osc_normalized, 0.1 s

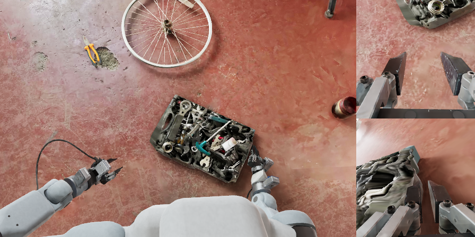R 318 -329 21, 89 -6 -45, -28 -85 -45, 11. L 247 290 213, 39 -54 -74, -81 -58 -1, 42. Camera 120 47 1452, 24 -1 -97, -5 -100 0

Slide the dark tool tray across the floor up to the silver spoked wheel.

[-0.001, -0.003, -0.003, 0.000, 0.000, 0.000, 0.70, 0.000, 0.000, 0.000, 0.000, 0.000, 0.000, 0.18]
